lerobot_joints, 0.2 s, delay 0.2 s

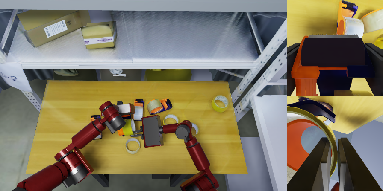R joints 135 -113 70 65 51 -76 -71, 409 13 175, 2 90 -44, -96 -10 -25, 7. L joints -131 -117 137 -65 -7 89 -59, 531 65 177, 33 -22 -92, 3 -97 25, 58. Camera 12 -7 1307, 48 -3 -88, -1 -100 2
{"right_j1.pos": 134.6, "right_j2.pos": -113.2, "right_j3.pos": 70.0, "right_j4.pos": 64.6, "right_j5.pos": 51.2, "right_j6.pos": -76.0, "right_j7.pos": -70.5, "right_grip.pos": 9, "left_j1.pos": -131.3, "left_j2.pos": -116.6, "left_j3.pos": 136.5, "left_j4.pos": -65.4, "left_j5.pos": -6.9, "left_j6.pos": 89.2, "left_j7.pos": -59.1, "left_grip.pos": 75}

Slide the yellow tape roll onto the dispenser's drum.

{"right_j1.pos": 130.2, "right_j2.pos": -113.7, "right_j3.pos": 75.3, "right_j4.pos": 60.6, "right_j5.pos": 58.3, "right_j6.pos": -71.7, "right_j7.pos": -80.3, "right_grip.pos": 26, "left_j1.pos": -136.3, "left_j2.pos": -120.2, "left_j3.pos": 141.5, "left_j4.pos": -54.7, "left_j5.pos": -8.0, "left_j6.pos": 92.0, "left_j7.pos": -61.1, "left_grip.pos": 59}
